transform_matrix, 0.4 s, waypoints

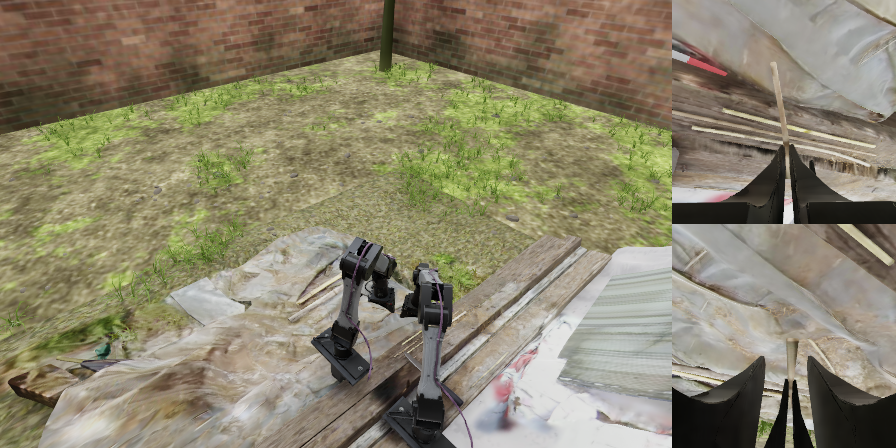R 322 165 90, -3 10 -99, -88 -48 -2, 31. L 292 210 91, 7 -12 -99, 87 49 0, 3. Camera -523 -376 1310, 52 59 -62, 75 -66 0
right matrix: 0.483 -0.875 -0.034 0.322 -0.869 -0.484 0.101 0.165 -0.105 -0.020 -0.994 0.090; gripper: 0.031
left matrix: -0.485 0.871 0.074 0.292 0.863 0.490 -0.124 0.210 -0.145 0.004 -0.989 0.091; gripper: 0.003

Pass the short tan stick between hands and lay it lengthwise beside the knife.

right matrix: 0.484 -0.874 -0.038 0.320 -0.870 -0.485 0.085 0.162 -0.092 -0.008 -0.996 0.082; gripper: 0.032
left matrix: -0.489 0.870 0.066 0.292 0.861 0.493 -0.127 0.210 -0.143 -0.005 -0.990 0.091; gripper: 0.000
